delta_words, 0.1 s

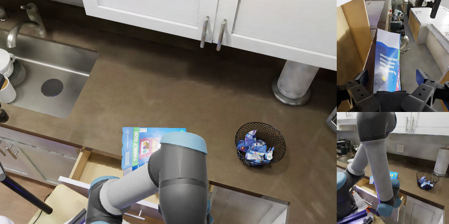R -75 1342 530, -71 0 71, 1 -100 0, 85. Camera 1371, 0 86 51, 100 0 0

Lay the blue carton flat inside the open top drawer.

R left 2 away 2 tipaway 0 close 40
